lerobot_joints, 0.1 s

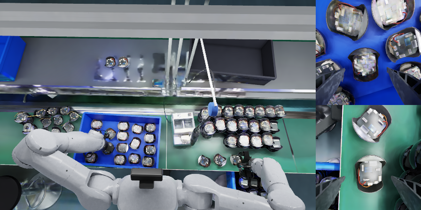R joints -67 27 6 -100 3 -27 18, 148 -527 66, 20 15 -97, 98 7 21, 79. L joints 128 48 -77 -132 -121 18 13, 213 297 66, 0 0 -100, -38 -93 0, 75. Camera 71 -45 1254, 35 2 -94, 2 -100 -1
{"right_j1.pos": -66.9, "right_j2.pos": 27.2, "right_j3.pos": 6.1, "right_j4.pos": -99.5, "right_j5.pos": 2.5, "right_j6.pos": -27.1, "right_j7.pos": 17.5, "right_grip.pos": 96, "left_j1.pos": 127.8, "left_j2.pos": 47.7, "left_j3.pos": -76.7, "left_j4.pos": -131.7, "left_j5.pos": -121.4, "left_j6.pos": 17.9, "left_j7.pos": 13.4, "left_grip.pos": 91}

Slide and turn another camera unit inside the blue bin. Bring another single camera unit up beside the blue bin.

{"right_j1.pos": -66.9, "right_j2.pos": 26.5, "right_j3.pos": 6.6, "right_j4.pos": -99.0, "right_j5.pos": 2.7, "right_j6.pos": -27.0, "right_j7.pos": 18.1, "right_grip.pos": 96, "left_j1.pos": 129.4, "left_j2.pos": 47.3, "left_j3.pos": -77.3, "left_j4.pos": -131.0, "left_j5.pos": -121.1, "left_j6.pos": 17.5, "left_j7.pos": 13.8, "left_grip.pos": 92}
